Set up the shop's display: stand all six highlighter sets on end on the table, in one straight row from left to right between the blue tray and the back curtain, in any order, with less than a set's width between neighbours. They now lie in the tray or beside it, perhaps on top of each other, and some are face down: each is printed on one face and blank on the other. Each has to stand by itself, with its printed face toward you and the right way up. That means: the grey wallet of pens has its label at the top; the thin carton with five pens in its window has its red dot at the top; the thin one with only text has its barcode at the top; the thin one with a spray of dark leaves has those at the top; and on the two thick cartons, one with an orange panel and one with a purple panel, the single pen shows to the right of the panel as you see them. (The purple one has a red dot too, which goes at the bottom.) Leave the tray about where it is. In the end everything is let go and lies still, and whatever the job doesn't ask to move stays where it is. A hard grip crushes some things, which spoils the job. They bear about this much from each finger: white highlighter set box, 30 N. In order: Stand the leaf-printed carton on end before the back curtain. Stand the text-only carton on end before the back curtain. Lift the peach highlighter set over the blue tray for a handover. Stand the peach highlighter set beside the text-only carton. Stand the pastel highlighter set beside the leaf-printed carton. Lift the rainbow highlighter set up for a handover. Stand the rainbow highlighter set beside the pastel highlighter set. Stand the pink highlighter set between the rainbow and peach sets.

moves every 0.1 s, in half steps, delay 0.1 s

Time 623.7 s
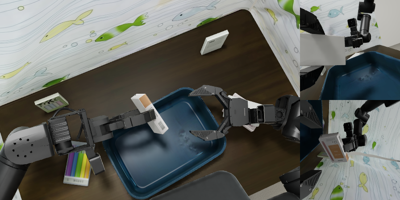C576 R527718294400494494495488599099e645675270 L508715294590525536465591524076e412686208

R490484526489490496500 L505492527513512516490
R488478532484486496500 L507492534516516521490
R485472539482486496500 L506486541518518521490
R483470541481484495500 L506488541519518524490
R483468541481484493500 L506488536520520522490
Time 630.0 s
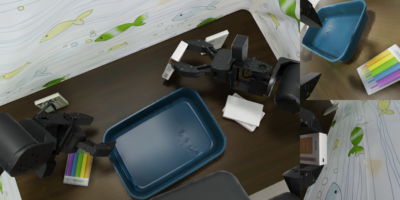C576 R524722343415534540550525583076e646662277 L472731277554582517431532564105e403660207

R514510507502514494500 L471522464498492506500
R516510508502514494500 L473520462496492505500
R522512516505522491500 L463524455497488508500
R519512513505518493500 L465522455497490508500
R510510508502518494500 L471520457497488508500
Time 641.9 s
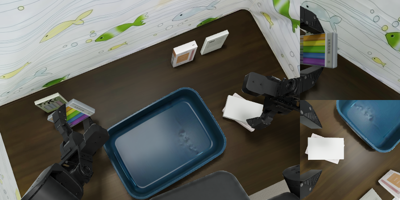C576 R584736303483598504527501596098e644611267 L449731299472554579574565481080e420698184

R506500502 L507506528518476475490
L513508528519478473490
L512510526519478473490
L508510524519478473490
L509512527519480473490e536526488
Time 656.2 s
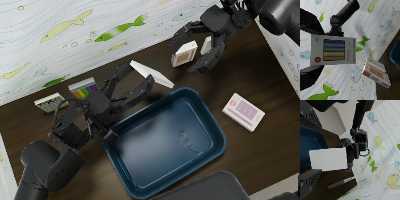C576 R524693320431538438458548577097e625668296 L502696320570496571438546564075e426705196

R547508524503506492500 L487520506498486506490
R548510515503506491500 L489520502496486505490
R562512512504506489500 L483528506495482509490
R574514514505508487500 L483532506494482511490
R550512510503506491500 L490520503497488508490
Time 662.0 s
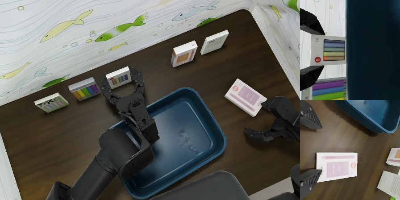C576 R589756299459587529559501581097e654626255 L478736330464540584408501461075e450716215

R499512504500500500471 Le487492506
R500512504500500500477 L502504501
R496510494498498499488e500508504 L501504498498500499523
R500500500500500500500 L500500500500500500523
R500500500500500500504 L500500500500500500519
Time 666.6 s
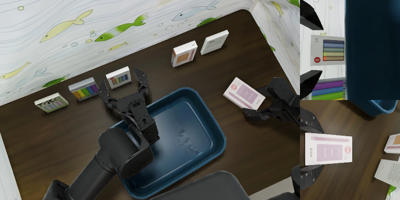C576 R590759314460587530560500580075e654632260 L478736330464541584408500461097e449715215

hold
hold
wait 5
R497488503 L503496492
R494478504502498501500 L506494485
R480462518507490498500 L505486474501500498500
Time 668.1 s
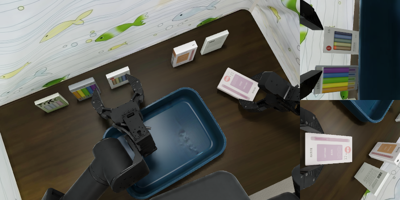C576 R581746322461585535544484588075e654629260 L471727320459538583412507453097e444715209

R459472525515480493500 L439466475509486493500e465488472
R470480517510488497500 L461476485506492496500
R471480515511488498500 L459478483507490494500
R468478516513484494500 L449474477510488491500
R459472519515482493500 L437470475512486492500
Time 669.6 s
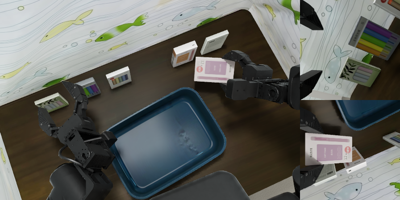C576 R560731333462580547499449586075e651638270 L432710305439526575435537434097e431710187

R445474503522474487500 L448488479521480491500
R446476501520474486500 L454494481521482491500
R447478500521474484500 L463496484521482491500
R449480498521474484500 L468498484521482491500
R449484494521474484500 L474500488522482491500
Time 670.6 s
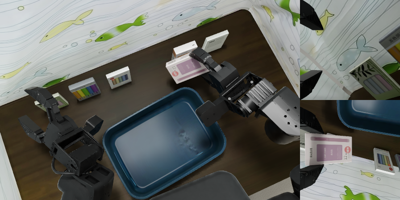C576 R537721334462571560446431547075e643661281 L415705299419509558465573441097e445717183

R458496497522478480500 L489504496524486494500
R458500497520478480500 L489504494521488495500
R461500501520478480500 L488504493516490497500
R461500501520478480500 L486502493511492498500
R461502501521480478500e474532512 L489500496505496498500
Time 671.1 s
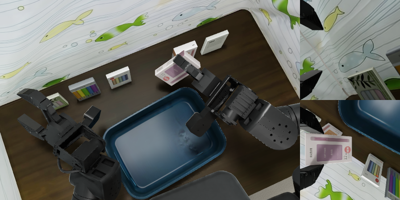C576 R528721333463566566425437521075e637670285 L412705297414503551474583451097e453721185

R461502503523480479500e472532511 L496500499
R463506503521480478500
R464508504522480476500
R464506506521480478500
R464510506521482478500
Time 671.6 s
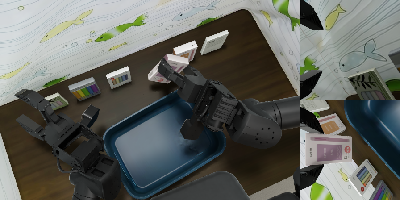C576 R519722334464560571412454495075e630675289 L412705297414503550474584452097e454721185

R464510510522482476500
R464514510520482473500
R467512515522482474500
R465516515522482476500
R468518518520484475500
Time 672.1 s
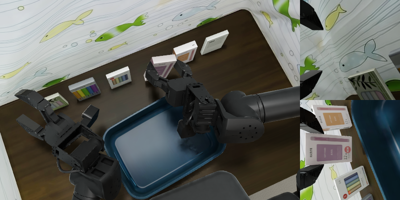C576 R511726336465554577406479473075e621678294 L411705297414503550474584452097e454721185

R470520519519486477500
R476516519515488482500
R480520514512490485500
R485516512510494491500
R490518505505496493500
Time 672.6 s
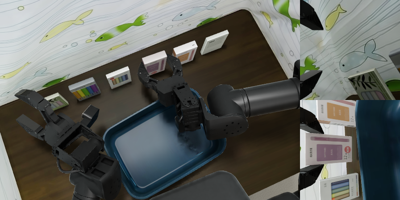C576 R506732340466550580407497462075e615680297 L411705297414503550474584452097e454721185

R495516502
R495512502
R497514501
R496516499
R498516499
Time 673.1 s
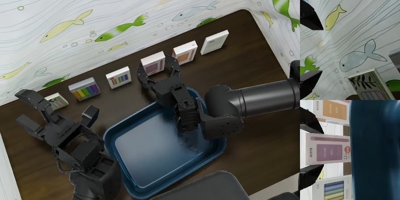C576 R506735341466550580408499462075e613681297 L411705297414503550474584452097e454721185

R496514499
R498512499
R496512499
R498508499
R499506497
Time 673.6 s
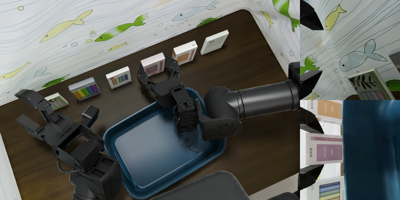C576 R505737341466549580408499462075e613682296 L411705297414503550474584452097e454721185

R499506497
R499506497
R499506497
R499504497
R499504497
R499504497
R499504497500500500523
R499504497500500500523
R499500497500500500519
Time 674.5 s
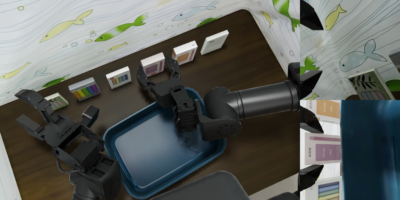C576 R505738340466550580408499461089e613682296 L411705297414503550474584452097e454721185

R499496502500500500508
R502492494
R504488489
R510482478
R513478471
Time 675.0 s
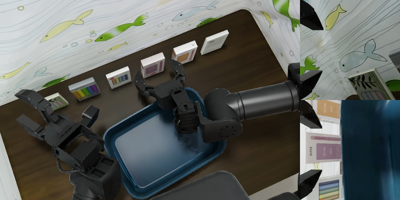C576 R506736338466550580408499462098e613682297 L411705297414503550474584452097e454721185

R502468465500496500500
R490458462499492497500
R468438467500486496510
R450422473500482496510
R438414477500480496508
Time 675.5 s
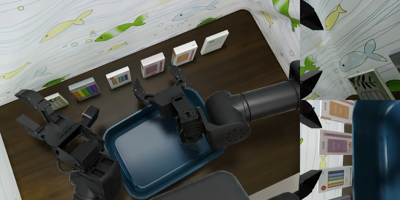C576 R502726329462553576412502453103e612678299 L411705297414503550474584452097e454721185

R437414479501480496500
R450428486503484499500
R464446489503488499500
R483472494503494499500
R494486500
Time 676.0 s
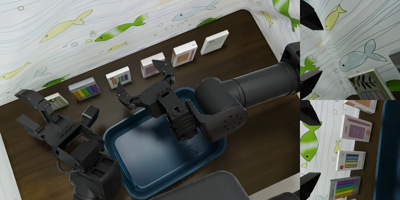C576 R491712325454554571418505443108e605672305 L411705297414503550474584452097e454721185

hold
hold
hold
hold
hold
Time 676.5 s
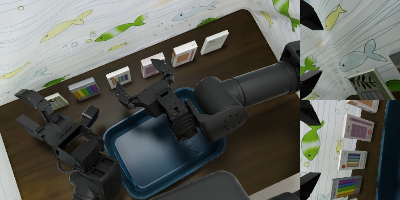C576 R491711325454554571418505443108e605672305 L411705297414503550474584452097e454721185

hold
hold
hold
hold
hold
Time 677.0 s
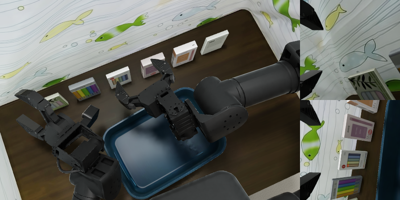C576 R491711325454554571418505443108e605672305 L411705297414503550474584452097e454721185

hold
hold
hold
hold
hold
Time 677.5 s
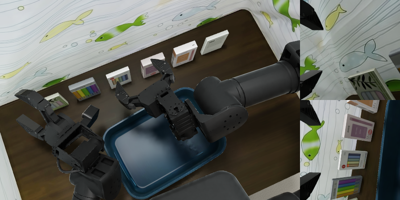C576 R491711325454554571418505443108e605672305 L411705297414503550474584452097e454721185

done
